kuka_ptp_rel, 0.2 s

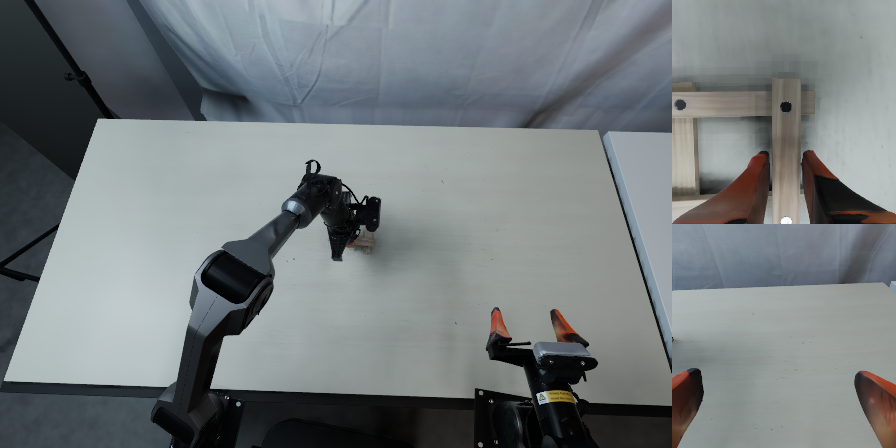R joints -1 1 -2 1 24 3, 174 -301 176, 95 -2 -30, -4 -100 -6, 99. L joints -21 132 -100 -19 60 77, 381 15 31, -5 -26 -96, -99 12 2, 18. Camera 41 36 872, 41 1 -91, 2 -100 -1

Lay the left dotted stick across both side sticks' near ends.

L: GRIP(0.0)
